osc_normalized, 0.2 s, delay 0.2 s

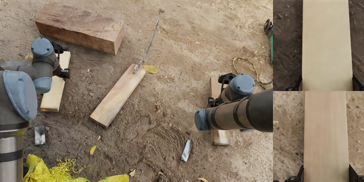R 597 -472 55, 23 -7 -97, -15 -99 4, 68. L 769 261 29, 23 1 -97, -7 -100 -2, 75. Camera -18 -7 1160, 54 -8 -84, -4 -100 7

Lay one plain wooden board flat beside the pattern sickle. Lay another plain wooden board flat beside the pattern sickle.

[0.015, 0.310, -0.022, 0.002, -0.006, -0.110, 0.37, -0.015, -0.226, 0.008, -0.011, -0.005, -0.152, 0.21]
